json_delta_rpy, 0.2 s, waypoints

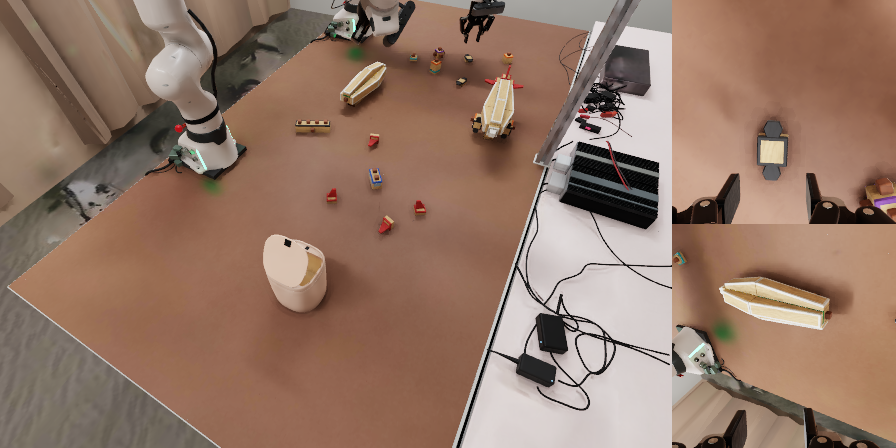R 353 -151 350, -49 47 -74, -9 -87 -49, 44. L 553 507 93, 1 1 -100, -81 -59 -1, 50. Camera 861 -1146 848, -33 52 -78, 87 50 -3

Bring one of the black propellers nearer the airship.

{"right": {"position": {"x": 0.0, "y": 0.1, "z": 0.1}}, "left": {"position": {"x": 7.0, "y": 0.6, "z": -24.4}, "rotation": {"roll": -1.0, "pitch": 0.4, "yaw": -2.5}}}
